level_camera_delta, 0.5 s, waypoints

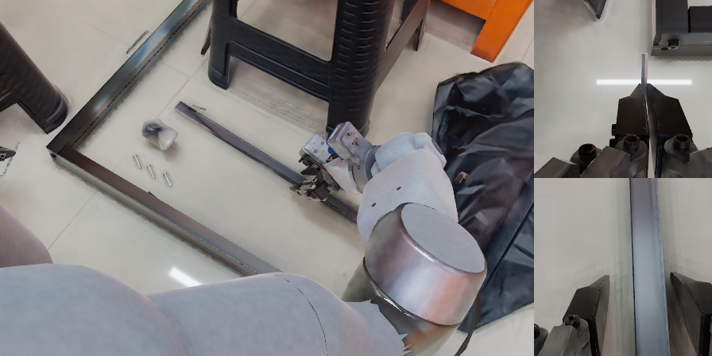R 62 928 458, -48 82 32, 56 1 83, 40. L -464 851 475, 27 85 45, 85 0 -52, 3. Camera 951, 0 89 45, 100 0 0

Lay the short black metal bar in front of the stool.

R527432486501500500501 L500500500500500500497
